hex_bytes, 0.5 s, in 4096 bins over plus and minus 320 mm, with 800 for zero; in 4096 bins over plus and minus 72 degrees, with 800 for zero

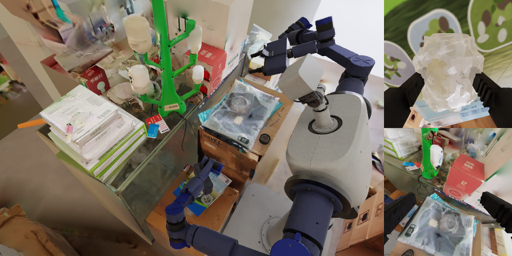R 267 609 838, -80 52 30, 20 -25 95, 82. L 58 1214 529, 0 100 0, -40 0 91, 52. Camera 874, 0 79 62, 100 0 0

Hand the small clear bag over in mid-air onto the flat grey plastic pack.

8008008008008008000007F28077378008008009DA
